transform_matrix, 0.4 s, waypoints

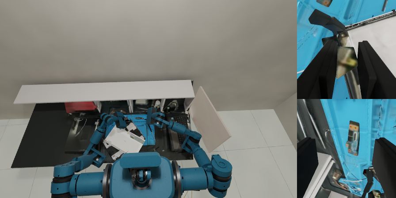R 566 -38 90, 39 37 -85, -92 16 -35, 44. L 538 134 56, 21 -53 -82, -96 -29 -6, 17. Camera -85 -18 1400, 54 -3 -84, -4 -100 1
right matrix: -0.011 -0.923 0.385 0.566 -0.916 0.164 0.366 -0.038 -0.401 -0.349 -0.847 0.090; gripper: 0.044
left matrix: 0.208 -0.956 0.206 0.538 -0.800 -0.287 -0.526 0.134 0.563 -0.056 -0.825 0.056; gripper: 0.017

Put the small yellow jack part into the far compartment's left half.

right matrix: -0.017 -0.924 0.381 0.565 -0.915 0.168 0.366 -0.034 -0.402 -0.343 -0.849 0.090; gripper: 0.045
left matrix: 0.390 -0.854 0.345 0.603 -0.643 -0.521 -0.562 0.166 0.659 -0.002 -0.752 0.046; gripper: 0.010
